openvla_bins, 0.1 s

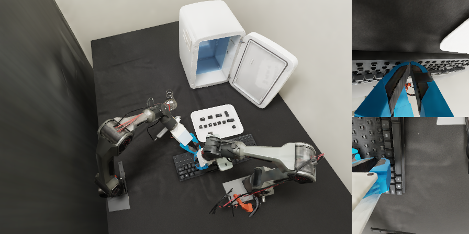R 107 222 924, 0 42 91, 28 87 -41, 14. L 109 170 958, 58 68 45, 72 -68 11, 0. Camera 955, -2 -48 -88

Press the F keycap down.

135 126 124 128 126 129 55 128 128 128 127 128 128 0
